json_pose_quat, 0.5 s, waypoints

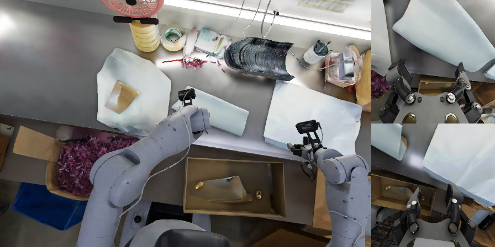R 474 -423 174, 39 16 -91, 37 -93 0, 62. L 532 -4 90, 28 -6 -96, 34 -93 16, 110. Camera 300 59 1071, 19 -3 -98, 16 -98 6
{"right": {"position": [0.474, -0.423, 0.174], "rotation": [0.041, -0.959, -0.184, -0.210], "gripper": 0.062}, "left": {"position": [0.532, -0.004, 0.090], "rotation": [0.057, 0.973, 0.181, 0.135], "gripper": 0.110}}

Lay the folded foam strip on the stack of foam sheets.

{"right": {"position": [0.503, -0.267, 0.158], "rotation": [0.040, -0.960, -0.199, -0.192], "gripper": 0.060}, "left": {"position": [0.537, 0.141, 0.120], "rotation": [0.037, 0.993, 0.050, 0.099], "gripper": 0.120}}
